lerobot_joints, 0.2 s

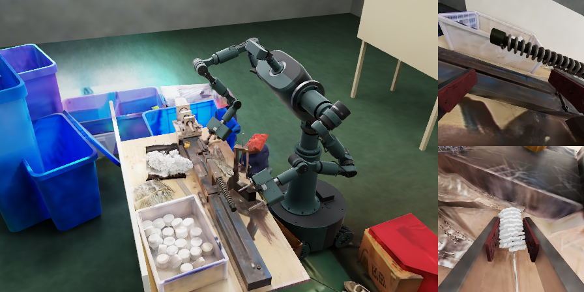R joints 23 87 96 112 -10 -84 -23, 349 -227 21, 71 18 -68, 33 -94 10, 25. L joints -90 -97 110 -147 25 41 -25, 389 412 141, 93 -1 -37, 10 -95 29, 86. Camera 928 1533 1268, -29 -77 -56, -94 35 0
{"right_j1.pos": 22.8, "right_j2.pos": 87.3, "right_j3.pos": 95.9, "right_j4.pos": 112.2, "right_j5.pos": -10.0, "right_j6.pos": -84.3, "right_j7.pos": -23.4, "right_grip.pos": 29, "left_j1.pos": -89.9, "left_j2.pos": -96.7, "left_j3.pos": 110.0, "left_j4.pos": -147.1, "left_j5.pos": 25.1, "left_j6.pos": 40.8, "left_j7.pos": -25.1, "left_grip.pos": 100}

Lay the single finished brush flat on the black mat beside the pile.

{"right_j1.pos": 29.8, "right_j2.pos": 87.0, "right_j3.pos": 99.4, "right_j4.pos": 117.6, "right_j5.pos": -4.3, "right_j6.pos": -79.3, "right_j7.pos": -25.3, "right_grip.pos": 16, "left_j1.pos": -90.5, "left_j2.pos": -96.5, "left_j3.pos": 109.9, "left_j4.pos": -147.1, "left_j5.pos": 25.0, "left_j6.pos": 41.5, "left_j7.pos": -25.3, "left_grip.pos": 100}
